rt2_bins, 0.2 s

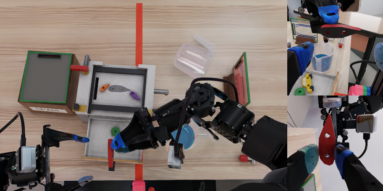R 138 42 234, -46 88 -9, 12 16 98, 18. L 116 97 233, 13 -99 10, -99 -13 8, 70. Camera 44 -13 896, 29 0 -96, -1 -100 0

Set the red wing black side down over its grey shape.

0 126 129 128 131 122 133 238 129 128 128 128 128 128 64
